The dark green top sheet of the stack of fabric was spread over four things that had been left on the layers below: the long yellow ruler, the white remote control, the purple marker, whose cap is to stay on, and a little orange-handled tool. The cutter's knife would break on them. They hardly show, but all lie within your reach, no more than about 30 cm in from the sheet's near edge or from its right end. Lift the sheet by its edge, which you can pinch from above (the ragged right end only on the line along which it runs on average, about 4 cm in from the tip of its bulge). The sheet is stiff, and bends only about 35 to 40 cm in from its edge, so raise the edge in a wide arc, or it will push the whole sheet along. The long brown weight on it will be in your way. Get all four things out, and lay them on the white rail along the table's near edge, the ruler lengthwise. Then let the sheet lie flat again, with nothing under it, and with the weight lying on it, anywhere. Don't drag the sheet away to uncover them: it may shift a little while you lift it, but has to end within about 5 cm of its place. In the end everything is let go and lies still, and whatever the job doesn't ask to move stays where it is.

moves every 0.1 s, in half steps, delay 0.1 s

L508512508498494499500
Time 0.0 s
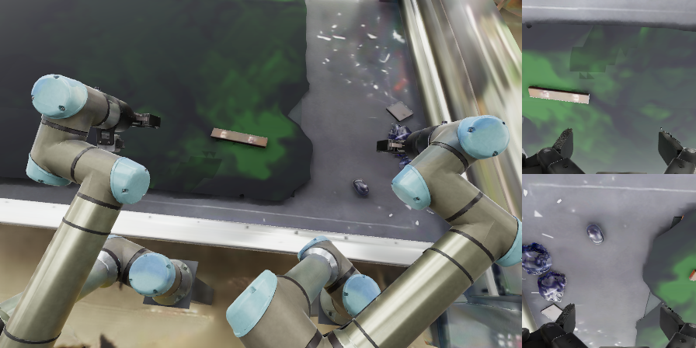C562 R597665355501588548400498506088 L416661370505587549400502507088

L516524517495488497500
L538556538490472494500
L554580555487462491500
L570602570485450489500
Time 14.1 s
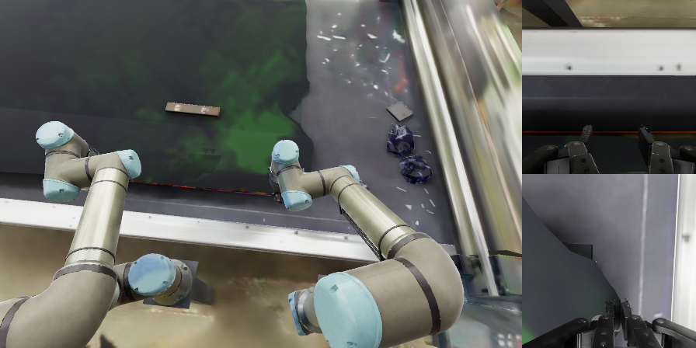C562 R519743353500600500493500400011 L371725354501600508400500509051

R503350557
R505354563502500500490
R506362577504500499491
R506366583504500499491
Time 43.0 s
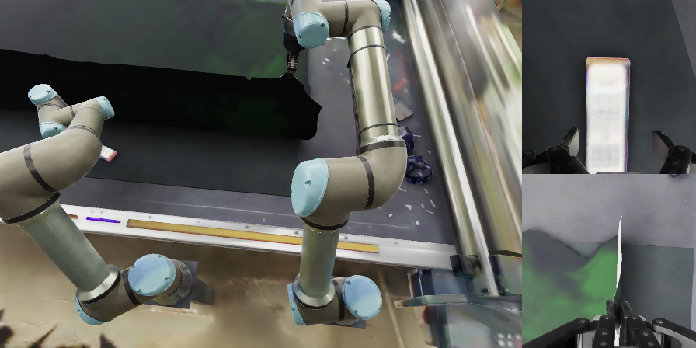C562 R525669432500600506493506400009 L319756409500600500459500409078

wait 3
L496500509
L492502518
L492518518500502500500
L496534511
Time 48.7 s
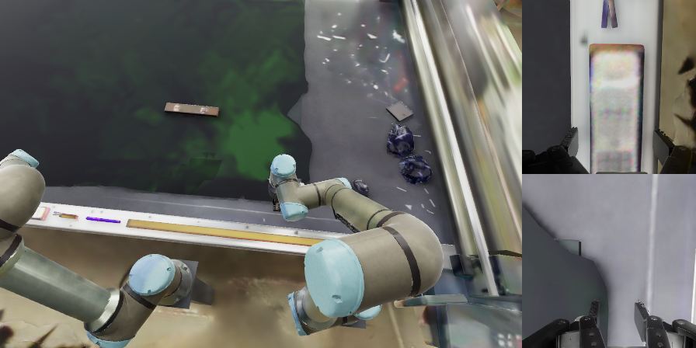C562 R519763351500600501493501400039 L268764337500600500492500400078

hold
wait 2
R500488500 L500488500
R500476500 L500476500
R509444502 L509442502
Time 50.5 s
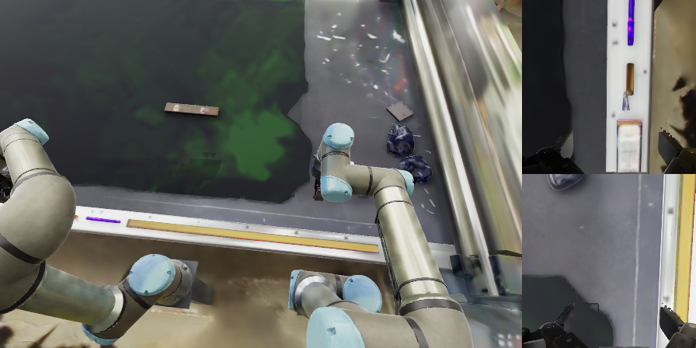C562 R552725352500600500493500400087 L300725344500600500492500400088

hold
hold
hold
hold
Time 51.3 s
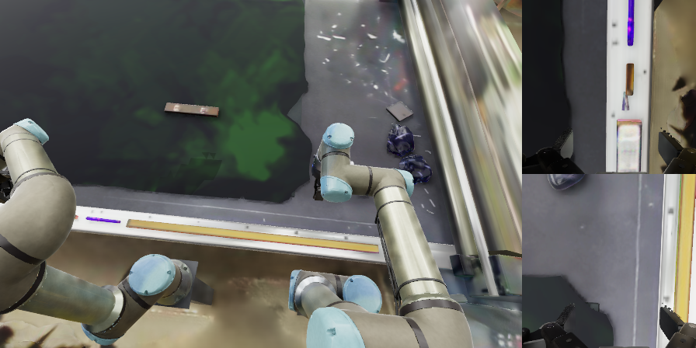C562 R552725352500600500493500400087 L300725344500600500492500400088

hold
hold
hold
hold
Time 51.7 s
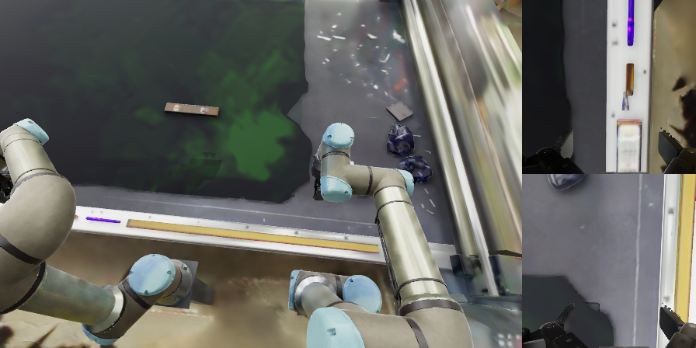C562 R552725352500600500493500400087 L300725344500600500492500400088

done
